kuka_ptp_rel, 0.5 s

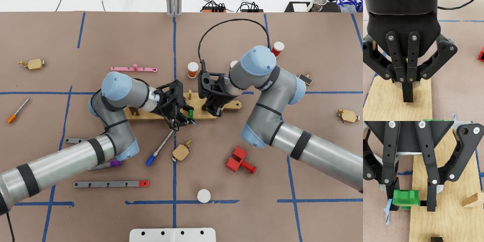R joints 39 -52 73 -52 123 -21, 519 -117 30, 0 34 -94, 100 1 0, 0. L joints -33 -143 -47 -170 -121 1, 488 -59 34, 0 -70 -72, -100 0 0, 40. Camera 173 -11 813, 35 -2 -94, -2 -100 2

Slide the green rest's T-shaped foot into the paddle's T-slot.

R: PTP_REL {A1 0.00, A2 -0.06, A3 0.26, A4 0.04, A5 0.12, A6 -0.03}
R: GRIP(0.5)
L: PTP_REL {A1 -0.94, A2 -1.82, A3 3.43, A4 -1.64, A5 -0.92, A6 0.00}
L: GRIP(39.8)
